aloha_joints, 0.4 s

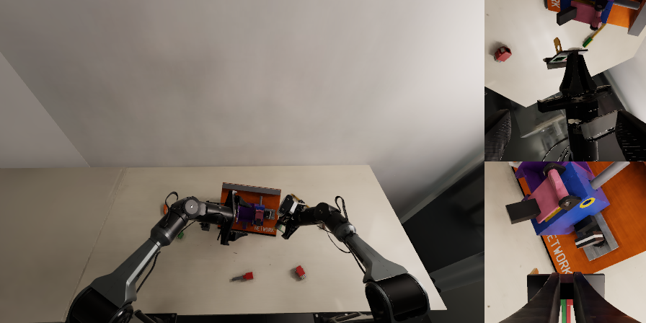R joints 14 90 -58 36 43 -70, 335 -141 159, 32 47 -82, 85 -52 3, 12. L joints -27 86 -72 -49 54 -78, 276 9 277, 18 -75 -63, 90 -13 41, 84. Camera -52 34 926, 67 -2 -74, -1 -100 2
[-0.475, 1.508, -1.258, -0.852, 0.934, -1.366, 0.84, 0.251, 1.565, -1.012, 0.636, 0.750, -1.224, 0.12]

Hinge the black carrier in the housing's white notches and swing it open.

[-0.509, 1.529, -1.264, -0.836, 0.874, -1.411, 0.85, 0.528, 1.384, -1.054, 0.691, 0.683, -1.491, 0.00]
